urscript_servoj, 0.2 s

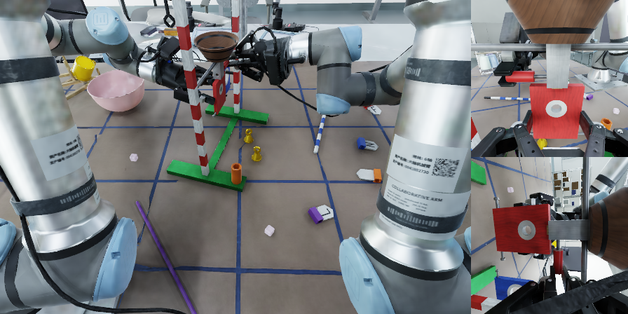R joints 92 -66 120 -196 -24 -127, 534 28 249, 27 93 -26, 8 25 97, 14. L joints -83 -112 -104 -109 28 150, 474 59 186, -26 -93 -26, -96 27 0, 72. Camera -133 -7 579, 68 2 -73, 2 -100 -2
servoj([1.6126, -1.1463, 2.0958, -3.4138, -0.4146, -2.2129]) # right
rq_move(214) # right
servoj([-1.4441, -1.9517, -1.8200, -1.9076, 0.4824, 2.6119]) # left
rq_move(46) # left

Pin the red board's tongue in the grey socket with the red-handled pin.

servoj([1.6161, -1.1491, 2.1026, -3.4239, -0.4195, -2.2069]) # right
rq_move(255) # right
rq_move(164) # left
